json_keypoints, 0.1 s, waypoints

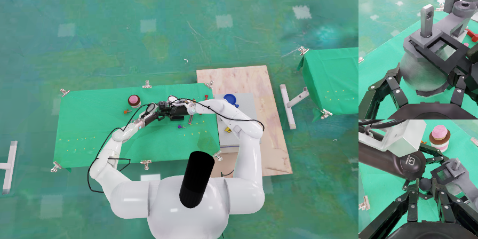R 487 117 225, 19 73 -66, 87 -44 -23, 24. L 551 126 138, 63 -55 -55, -67 -74 -2, 80. Camera 55 30 1415, 30 -1 -95, -3 -100 0
{"right": {"points": [464.2, 29.6, 304.6, 467.3, 126.4, 230.3, 505.9, 106.9, 219.8]}, "left": {"points": [475.2, 191.5, 204.2, 517.2, 88.6, 136.7, 583.9, 162.9, 138.9]}}

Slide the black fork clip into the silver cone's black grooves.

{"right": {"points": [478.1, 29.5, 304.5, 493.9, 120.6, 227.3, 511.2, 111.6, 222.8]}, "left": {"points": [473.9, 191.2, 204.3, 528.9, 103.2, 137.1, 568.4, 146.7, 138.3]}}
